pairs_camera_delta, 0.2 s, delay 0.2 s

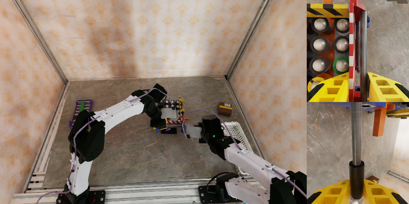R 244 129 838, -1 -16 99, 1 -99 -16, 15. L 56 107 816, 48 53 70, -1 80 -60, 20. Camera 833, 2 -62 -78

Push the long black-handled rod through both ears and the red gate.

R: position x=-3 y=+0 z=+0 rotation rx=+0.1 ry=+0.2 rz=+0.1 grip=-4 | L: position x=+0 y=+0 z=+0 rotation rx=+0.1 ry=+0.0 rz=+0.0 grip=-20
